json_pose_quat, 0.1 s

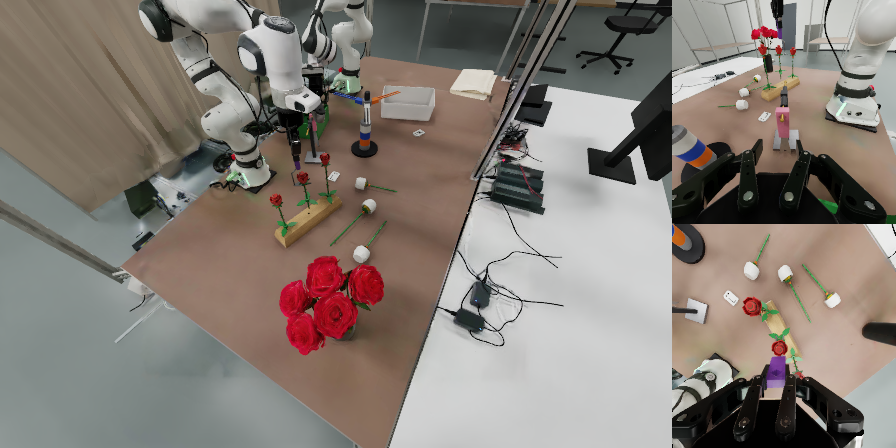R 394 -626 365, -4 -7 -100, 72 -69 1, 29. L 123 -122 207, 38 -75 -54, -90 -43 -3, 57. Camera 871 -1132 882, -33 50 -80, 86 50 -5
{"right": {"position": [0.394, -0.626, 0.365], "rotation": [0.021, 0.919, 0.392, -0.033], "gripper": 0.029}, "left": {"position": [0.123, -0.122, 0.207], "rotation": [0.244, 0.738, -0.472, 0.416], "gripper": 0.057}}

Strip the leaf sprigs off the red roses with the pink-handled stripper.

{"right": {"gripper": 0.000}, "left": {"position": [0.122, -0.121, 0.201], "rotation": [0.244, 0.740, -0.476, 0.409]}}
